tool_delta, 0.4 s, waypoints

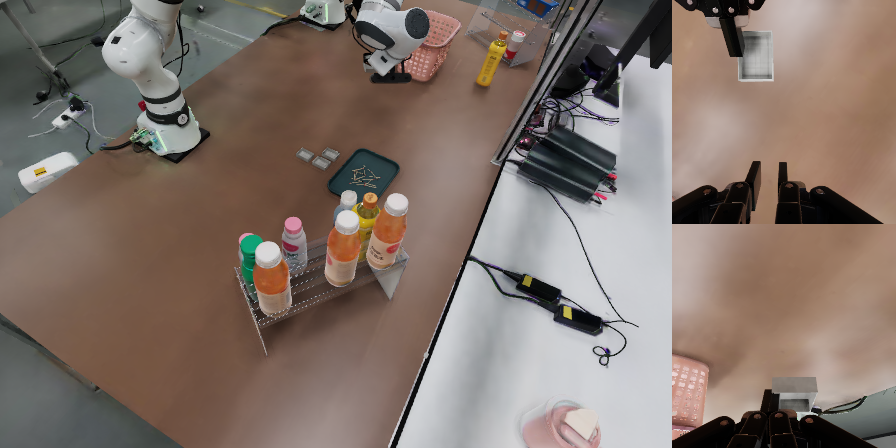R 178 666 1152, -12 71 70, -99 -3 -15, 1. L 128 623 1269, -2 100 -6, -99 -2 -13, 18. Camera 884, 5 81 59, 100 -6 0

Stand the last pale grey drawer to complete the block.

R583578482474508470501 L398497466502503500499
